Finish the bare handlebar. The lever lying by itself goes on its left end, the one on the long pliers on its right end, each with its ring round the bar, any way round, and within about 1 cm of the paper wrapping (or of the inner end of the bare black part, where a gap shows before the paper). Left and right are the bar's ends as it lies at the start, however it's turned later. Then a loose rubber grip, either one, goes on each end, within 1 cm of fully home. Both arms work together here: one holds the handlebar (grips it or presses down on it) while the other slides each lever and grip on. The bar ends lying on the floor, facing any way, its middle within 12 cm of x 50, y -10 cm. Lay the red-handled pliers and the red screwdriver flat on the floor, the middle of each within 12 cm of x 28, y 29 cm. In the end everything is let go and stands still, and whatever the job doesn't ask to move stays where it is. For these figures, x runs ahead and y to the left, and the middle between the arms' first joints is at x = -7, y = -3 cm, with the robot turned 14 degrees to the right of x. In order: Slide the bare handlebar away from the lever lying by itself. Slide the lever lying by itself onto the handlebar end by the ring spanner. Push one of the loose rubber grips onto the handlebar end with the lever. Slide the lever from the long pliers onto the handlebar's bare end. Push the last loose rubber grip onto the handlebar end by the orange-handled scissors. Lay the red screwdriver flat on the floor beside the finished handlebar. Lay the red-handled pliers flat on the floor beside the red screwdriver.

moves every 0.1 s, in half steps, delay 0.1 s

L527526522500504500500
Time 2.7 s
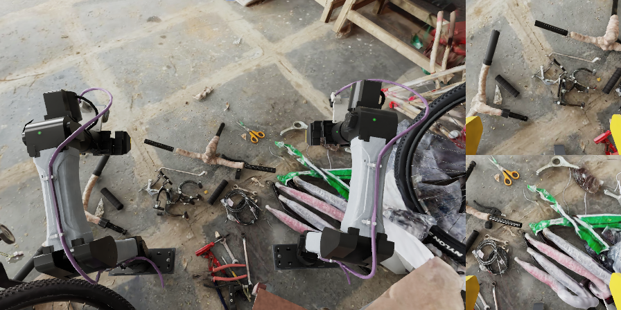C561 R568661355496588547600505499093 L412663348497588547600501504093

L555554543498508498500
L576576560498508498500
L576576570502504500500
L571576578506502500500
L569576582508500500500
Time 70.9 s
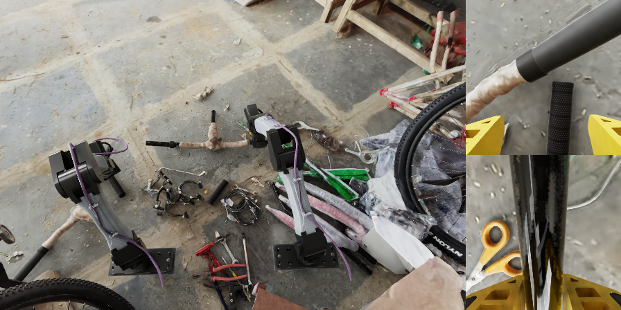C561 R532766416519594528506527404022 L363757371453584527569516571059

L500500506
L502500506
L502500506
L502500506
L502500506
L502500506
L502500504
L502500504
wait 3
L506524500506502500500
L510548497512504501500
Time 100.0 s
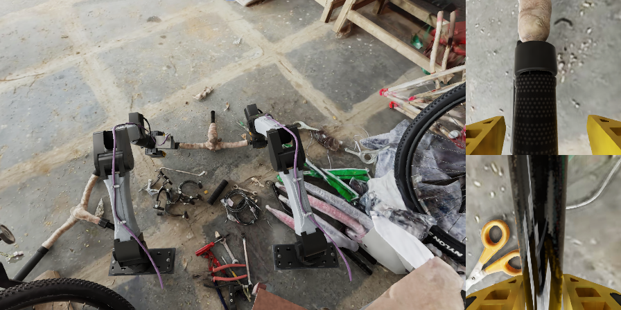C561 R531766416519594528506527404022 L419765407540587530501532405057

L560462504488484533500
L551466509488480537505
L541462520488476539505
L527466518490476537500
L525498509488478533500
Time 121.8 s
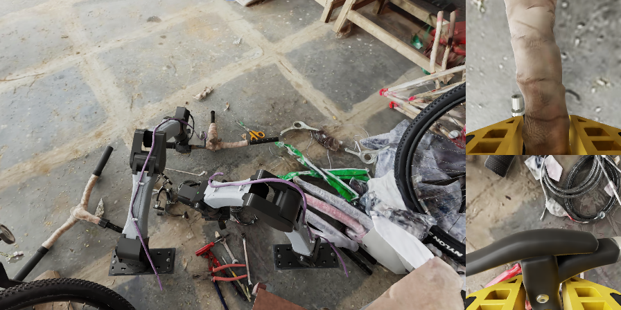C561 R487741325511598514599490496022 L443772411506598519506518402029

R547448641527496488490
R556456637525498484490
R564462634525498482490
R574474630521500479490
R584484625519500475490
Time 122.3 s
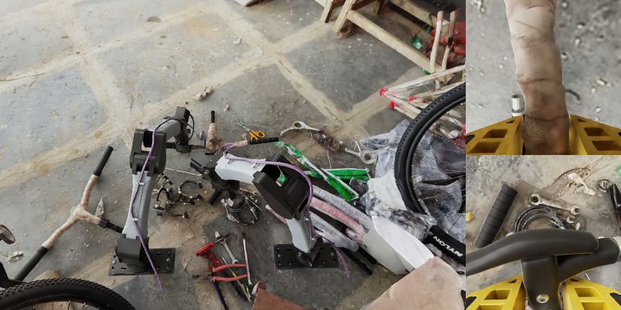C561 R496734349517596524599485492022 L443772411506598519506518402029

R589488621516500473490
R593486619516500473490
R597486614514500473490
R599488612512500473490
R605492608510502471490
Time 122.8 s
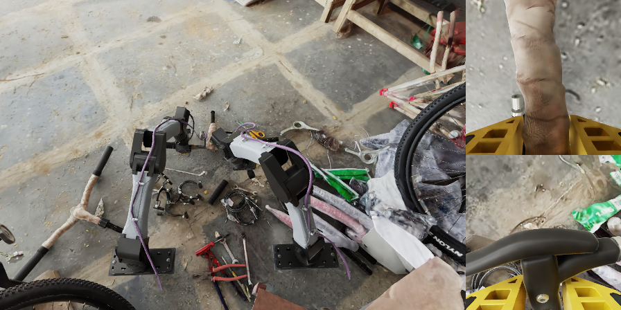C561 R516734372533590527594470487022 L443772411506598519506518402029

R607492608510502471490
R604496600510502471490
R602500596508502473490
R577510584509502477490
R557516575511500481490
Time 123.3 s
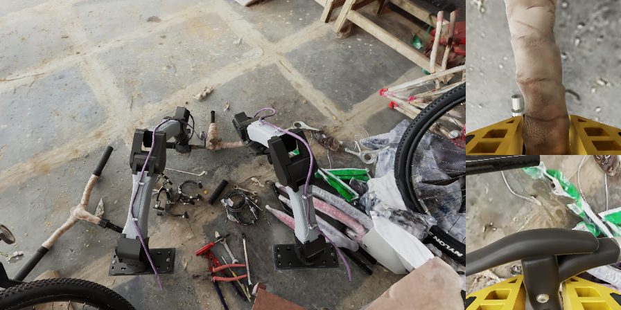C561 R538736388547585523588455484022 L443772411506598519506518402029

R528520558513498487490
R509520552513498491490
R501512546516500495490
R501506544518500497490
R502496538518502497490
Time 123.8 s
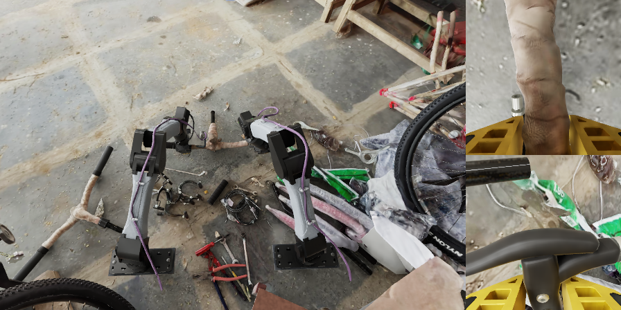C561 R542743393552583521586450486022 L443772411506598519506518402029

R502492536518502497490
R504490534518502497490
R504490532518502497490
R504490532518502497490
R504490530516502497490
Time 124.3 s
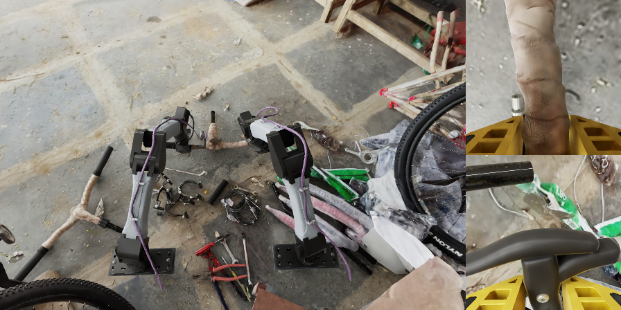C561 R542743394552583522586450486022 L443772411506598519506518402029

R506490528516502497490
R506490528516502497490
R506490528516502497490
R506490528516502497490
R506490528516502497490
R505492524514502497490
R503494518510502497490
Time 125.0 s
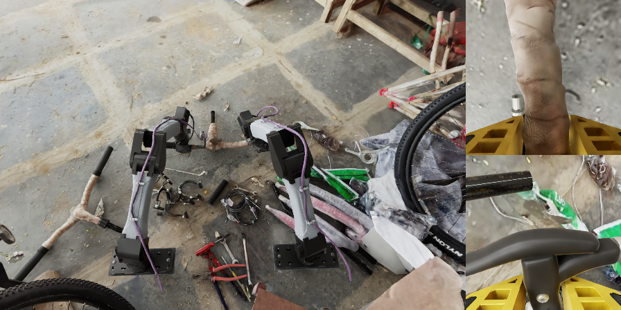C561 R542743396552581525585450484022 L443772411506598519506518402029

R503496510
R500498506
R498498504
R498498504
R498498504
R498498504
R498498504
R498498504
R498498504
R498500504
R498500504
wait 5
